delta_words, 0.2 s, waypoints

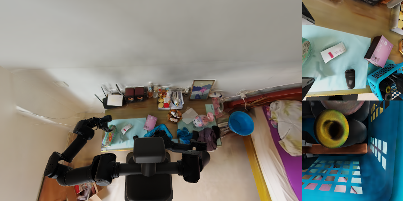R 79 1336 209, -6 97 22, -55 -21 81, 12. L -322 1156 260, 49 87 10, 20 0 -98, 90. Camera 1396, 1 92 39, 100 -1 0

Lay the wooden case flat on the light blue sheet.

R up 40 tipaway 0 close 9 L left 1 down 1 tipaway 0 close 1
